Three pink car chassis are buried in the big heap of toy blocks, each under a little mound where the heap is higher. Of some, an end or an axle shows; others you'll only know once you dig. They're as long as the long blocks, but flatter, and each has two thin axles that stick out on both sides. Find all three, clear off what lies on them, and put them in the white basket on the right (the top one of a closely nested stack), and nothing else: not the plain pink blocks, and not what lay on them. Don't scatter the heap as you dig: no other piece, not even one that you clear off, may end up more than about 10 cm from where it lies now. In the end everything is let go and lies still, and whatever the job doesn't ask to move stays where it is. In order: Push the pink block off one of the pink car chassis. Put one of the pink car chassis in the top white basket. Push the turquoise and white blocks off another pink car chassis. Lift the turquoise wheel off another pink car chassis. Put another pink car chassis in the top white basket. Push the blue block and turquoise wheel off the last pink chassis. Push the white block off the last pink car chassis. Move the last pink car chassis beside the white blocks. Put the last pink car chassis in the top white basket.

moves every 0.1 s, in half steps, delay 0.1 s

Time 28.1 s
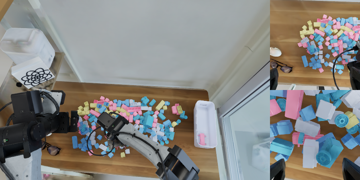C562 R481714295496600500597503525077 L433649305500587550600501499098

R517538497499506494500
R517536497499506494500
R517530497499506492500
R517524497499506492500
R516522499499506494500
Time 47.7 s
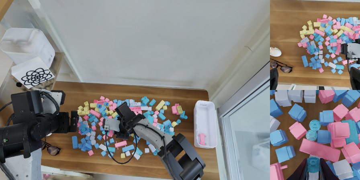C562 R469722310444583501500499600017 L433649305500587550600501499098

hold
hold
hold
R500506500
R501510498
R501510498
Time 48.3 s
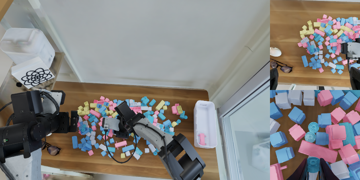C562 R468720311444583501500499600017 L433649305500587550600501499098

R501510498
R501510498
R501510498
R501506498
hold
hold
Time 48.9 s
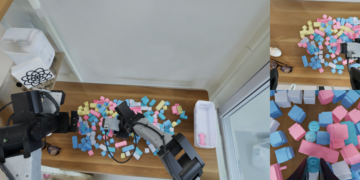C562 R468722310444583500499500600017 L433649305500587550600501499098

hold
R500500500500500500514
R500500500500500500514
R500474500500500500511
R497448500
